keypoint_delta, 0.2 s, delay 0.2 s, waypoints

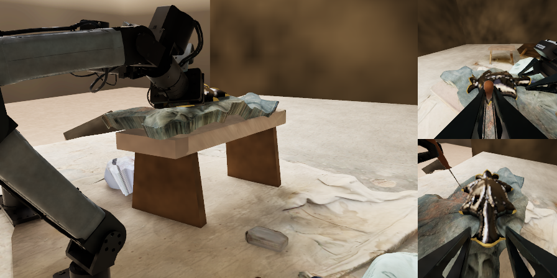R -48 109 776, 21 46 86, 98 -10 -18, 57. L -125 43 916, 98 8 -16, -17 4 -99, 13. Camera 415, 0 24 97, 100 0 0

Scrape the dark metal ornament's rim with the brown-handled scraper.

R499500500542496493462504507 L498501499497506495495506469
